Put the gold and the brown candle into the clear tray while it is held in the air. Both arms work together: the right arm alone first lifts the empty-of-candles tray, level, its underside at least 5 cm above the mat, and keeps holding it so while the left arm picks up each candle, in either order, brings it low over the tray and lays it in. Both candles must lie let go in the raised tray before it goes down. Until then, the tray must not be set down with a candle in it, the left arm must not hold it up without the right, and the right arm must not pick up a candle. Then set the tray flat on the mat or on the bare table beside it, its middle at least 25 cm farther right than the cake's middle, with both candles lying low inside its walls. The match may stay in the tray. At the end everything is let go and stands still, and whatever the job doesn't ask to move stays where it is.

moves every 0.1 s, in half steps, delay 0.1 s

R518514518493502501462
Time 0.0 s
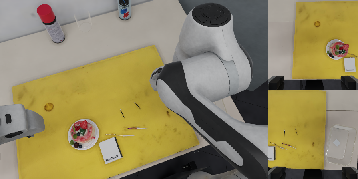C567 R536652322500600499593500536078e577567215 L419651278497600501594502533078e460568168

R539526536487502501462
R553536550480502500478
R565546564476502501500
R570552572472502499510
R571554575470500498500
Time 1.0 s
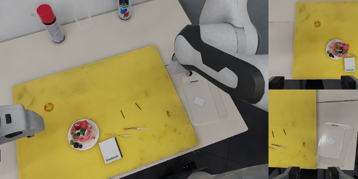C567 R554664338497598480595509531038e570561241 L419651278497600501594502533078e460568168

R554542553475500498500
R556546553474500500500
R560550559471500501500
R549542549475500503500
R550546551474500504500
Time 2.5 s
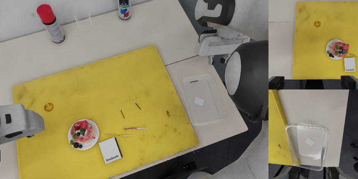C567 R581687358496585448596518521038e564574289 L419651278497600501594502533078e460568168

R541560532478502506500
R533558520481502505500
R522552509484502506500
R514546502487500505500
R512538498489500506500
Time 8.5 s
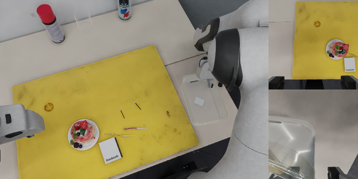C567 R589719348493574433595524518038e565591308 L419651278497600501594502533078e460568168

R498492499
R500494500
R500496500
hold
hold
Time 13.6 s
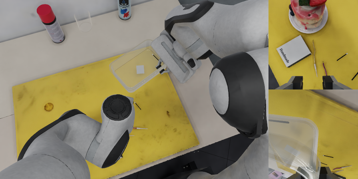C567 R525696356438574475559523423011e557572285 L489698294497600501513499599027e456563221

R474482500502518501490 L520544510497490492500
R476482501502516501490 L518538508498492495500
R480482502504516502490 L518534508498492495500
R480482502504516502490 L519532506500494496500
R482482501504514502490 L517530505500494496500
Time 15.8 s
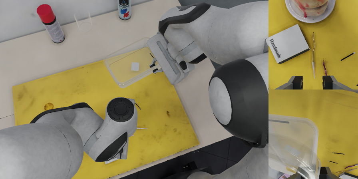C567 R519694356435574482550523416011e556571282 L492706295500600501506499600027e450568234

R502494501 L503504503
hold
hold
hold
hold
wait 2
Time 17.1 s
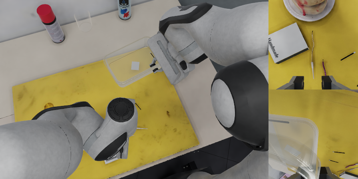C567 R519694356435574483549524416011e556570282 L492708295500600501506499600021e450569236

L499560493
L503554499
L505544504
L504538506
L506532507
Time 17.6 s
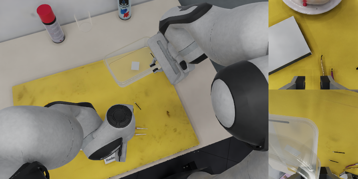C567 R519694356435574483549524416011e556570282 L491718293500600500507500600021e450574246

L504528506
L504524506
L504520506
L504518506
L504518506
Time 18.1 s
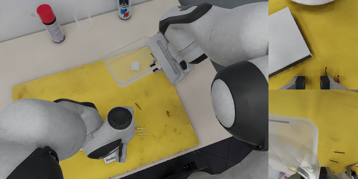C567 R519694356435574483549524416011e556570282 L491724293500600500507500600021e451578251

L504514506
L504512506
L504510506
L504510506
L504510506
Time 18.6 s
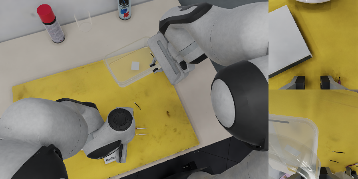C567 R519694356435574483549524416011e556570282 L491724293500600501507499600021e452578251

L504510506
L504510506
L504510506
L504510506
L508480508
L512452507
L539426510498498499500
L558406511499498502500
L557418509
L546440504500500506500
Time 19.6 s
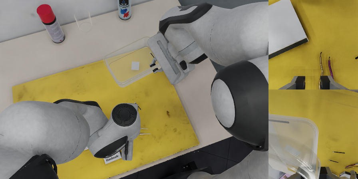C567 R519694356435574483549524416011e556570282 L498718295503600500504499600021e451576248

L530464502497500507500
L520482500497498507500
L516488498496498505500
L518490499496498505500
L518492499496496505500
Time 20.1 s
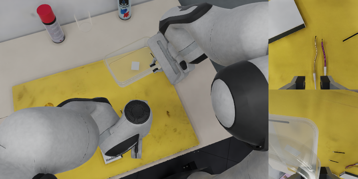C567 R519694356435574483549524416011e556570282 L505712296502600502505498600021e454573244

L520492500496496505500
L520494500496496505500
L513494499494496504500
L507496499495498502500
L503496499495498502500
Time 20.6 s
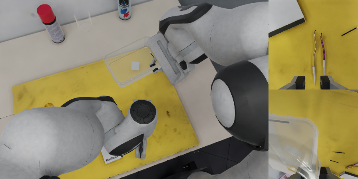C567 R519694356435574483549524416011e556570282 L508712296501600502504498600021e455573244

L501496498495498502500
L501496498
L501496498
L501496498
L501496498
L503496499
L503496499
hold
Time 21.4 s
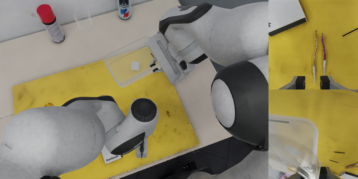C567 R519694356435574483549524416011e556570282 L508712296501600500502500600021e455573244

hold
hold
hold
L502522496500504500500
L503540497500506500500
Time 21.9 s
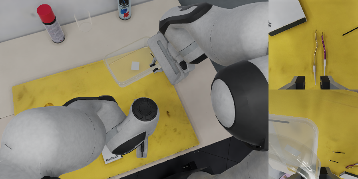C567 R519694356435574483549524416011e556570282 L508712296500600500503500600021e455574245

L503546497502506501500
L504552500
L507548505
L507544505
L506534507504498495500
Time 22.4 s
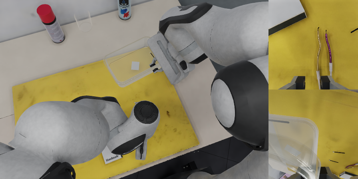C567 R519694356435574483549524416011e556570282 L508718295498600498507502600021e457577249

L506530507504498495500
L506526507506498496500
L506524507506496496500
L507524505506496496500
L507524505506496496500
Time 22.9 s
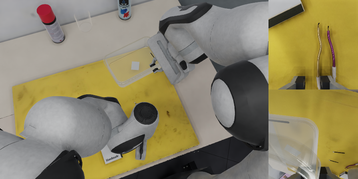C567 R519694356435574483549524416011e556570282 L508723295498600497507503600021e458580252

L507520505506498496500
L505516504506498496500
L505514504506498496500
L505512504504498495500
L505512504504498495500
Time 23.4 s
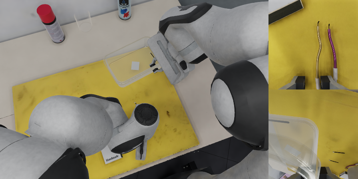C567 R519694356435574483549524416011e556570282 L508724295498600498507502600021e459581253

L505512504504498495500
L505512504504498495500
L505512504504498495500
L505512504504498495500
L505512504504498495500
L505510504504496495500
L505510504504496495500
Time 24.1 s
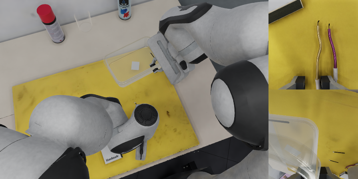C567 R519694356435574483549524416011e556570282 L508724295498600499507502600021e459581254

L505510504
L505508504503498497479
L506506502503498497479
L504510502502498496489
L501510498502498496495
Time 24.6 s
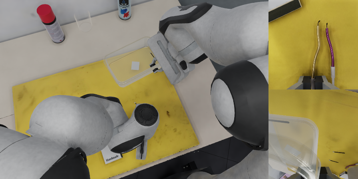C567 R519694356435574483549524416011e556570282 L508724296499600499506501600005e459581253

L501508498502498496495
L501508498502498496495
L501468509
L499428519
L495390543
L483360562
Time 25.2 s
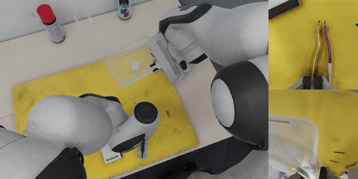C567 R519694356435574483549524416011e556570282 L510721298501600499505501600005e458580252

L473352580
L469354585504502506495
L469364589502496505495
L473374591500488504495
L477384597498480504495
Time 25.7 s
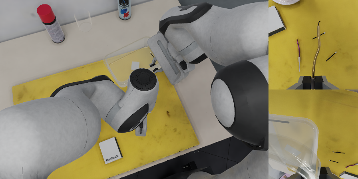C567 R519694356435574483549524416011e556570282 L507697315501600501503499600005e453572242

L477392601497474501495
L478398610497472501495
L478404616497470501495
L482424612497470501495
L489444604496472498495
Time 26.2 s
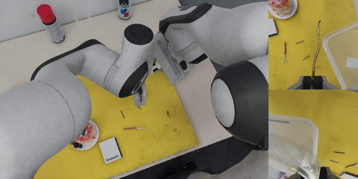C567 R519694356435574483549524416011e556570282 L502675337500600502486498599005e452572242

L495460595496474498495
L502480568496480500495
L501490570496480500495
L498498577497478501495
L494500593499478502495
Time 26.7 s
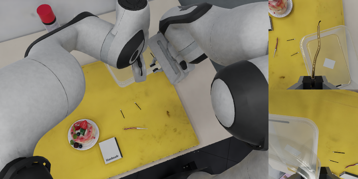C567 R519694356435574483549524416011e556570282 L500670351502600500474500597005e451577250

L495500574498482504495
L497526566498482504495
L499550556500480506495
L497570553500478506495
L500554541502484505495
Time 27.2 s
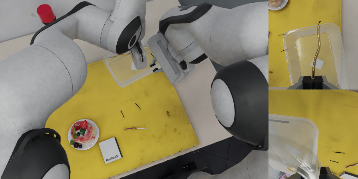C567 R519694356435574483549524416011e556570282 L498676362502600499463502593005e452585258

L501560533502484505495
L504560528505482504495
L503558523507482505495
L504554521507484503495
L503538519507488503495
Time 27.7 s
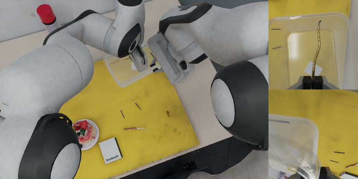C567 R519694356435574483549524416011e556570282 L498689364501600496455504589005e453592265

L503528519507490503495
L501520518509492504495
L502516516509494504495
L502514516509494504495
L501514513507496503495
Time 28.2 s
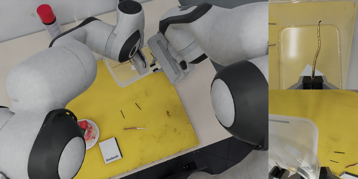C567 R519694356435574483549524416011e556570282 L498695365502600497452504588005e454595267

L501512513507496503495
L501512513507496503495
L501510513507496503495
L503504514507496503495
L503498514509496504495
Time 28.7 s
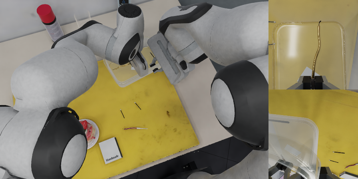C567 R519694356435574483549524416011e556570282 L498699365502600496451504587005e454596268

L503494514509496504495
L501492513509498504495
L501492513507498503495
L501492513507498505495
L501492513507498505495
L501492513507498505495
L500492511507498503495
L500492511507498503495
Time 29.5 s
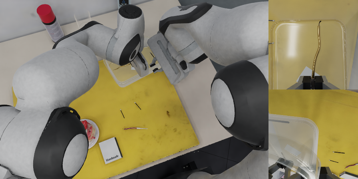C567 R519694356435574483549524416012e556570282 L498699366501600497450503587005e454597268

L500492511506498502495
L501494509506498502495
L501494509506498502495
L501494507506498502495
L501494507506498502495
L500494506
L499494508
L499494508
L499494508
L501494507
L501494507
L502494505
L500494504
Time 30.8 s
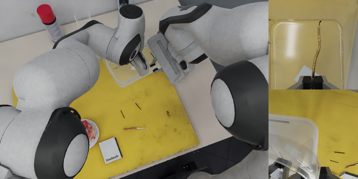C567 R519694356435574483549524416012e556570282 L498699366501600498450502587005e454597268

L500494504
L498496504
L499496502
hold
hold
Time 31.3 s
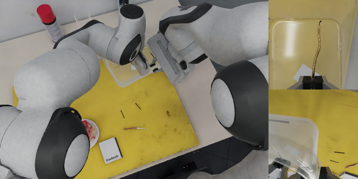C567 R519694356435574483549524416012e556570282 L499699367500600500450500586005e455597268

hold
L499498497500500500523
L499498497500500500523
L499498497500500500521
hold
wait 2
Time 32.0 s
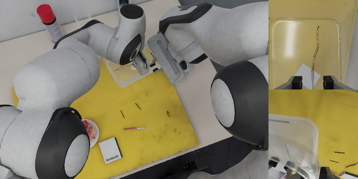C567 R519694356435574483549524416012e556570282 L499699367500600500449500586028e455596268

hold
L501458481
L502420464
L505412437499508502500
L508416408496514500500
L508434386494518500500
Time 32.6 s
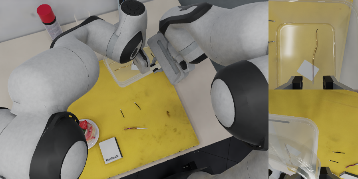C567 R519694356435574483549524416012e556570282 L499691366499600503451497587028e455592264

L503458399492516499500
L498476395493518497500
L499490393493520497500
L502496386493524495500
L501498403496520494500
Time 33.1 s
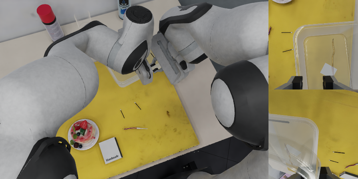C567 R519694356435574483549524416012e556570282 L502684351497600502459497591028e455580254

L502502401496520494500
L502506397496522494500
L503510389496524494500
L502508408497520497500
L500514407497520497500
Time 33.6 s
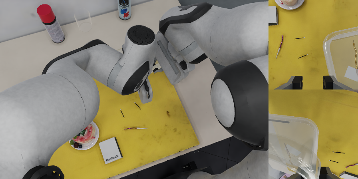C567 R519694356435574483549524416012e556570282 L504686333498600501471499596028e455574244

L501518405497520497500
L504526398498522495500
L501522414498518495500
L500530416498520495500
L500538418499520497500
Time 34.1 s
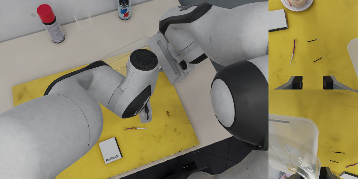C567 R519694356435574483549524416012e556570282 L505690320499600501480499598028e456570239

L500544416497522497500
L500538426499518497500
L500540442499516497500
L499538456500514500500
L499538467500514500500
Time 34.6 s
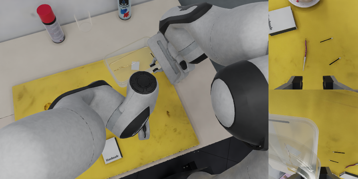C567 R519694356435574483549524416012e556570282 L506698308500600500490500599028e457569237

L499538476500512500500
L501536481498510499500
L502536486498506499500
L503534488
L503532488499504497500
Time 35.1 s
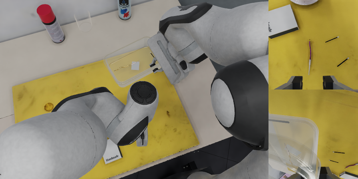C567 R519694356435574483549524416012e556570282 L506702304499600501495499600028e457570238

L503532488
L503532488498504499500
L502526490
L503520493
L502516494
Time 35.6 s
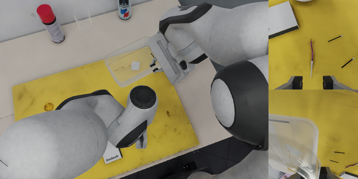C567 R519694356435574483549524416012e556570282 L506705303499600501497499600028e457571240

L502514496
L502512496
L502512496
L502512496
L502512496
L502512496
L502512496
L502510496
L501506498
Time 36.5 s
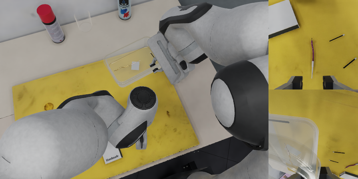C567 R519694356435574483549524416012e556570282 L506706303500600500497500600028e457571240

hold
hold
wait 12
L497528501
L494552500
L494570498498502499500
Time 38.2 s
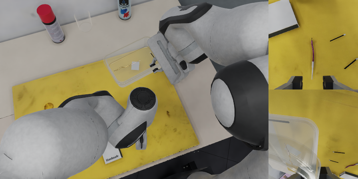C567 R519694356435574483549524416012e556570282 L506708303499600501497499600028e457572242

L500566496
L502566494
L504558500
L507552505
L508548506
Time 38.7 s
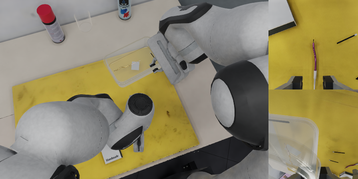C567 R519694356435574483549524416012e556570282 L504717302499600501498499600028e459577248

L508542506
L507540505
L507536505
L505536504
L505536504
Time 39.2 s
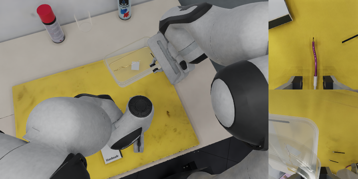C567 R519694356435574483549524416012e556570282 L504722302499600500498500600028e460579251

L506530502
L506524502
L506520502
L505516504
L505514504
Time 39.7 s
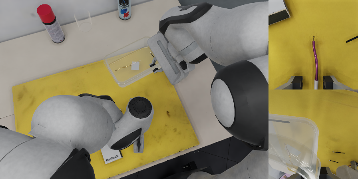C567 R519694356435574483549524416012e556570282 L504724302499600500498500600028e461581253

L505514504
L505516504
L506516502
L506514502
L506514502
L506512502
L506512502
L506512502
L506512502
L506512502
L506512502
L506512502
L506512502
L506510502499500497472
L506510502499500497472
L503508499498500499486
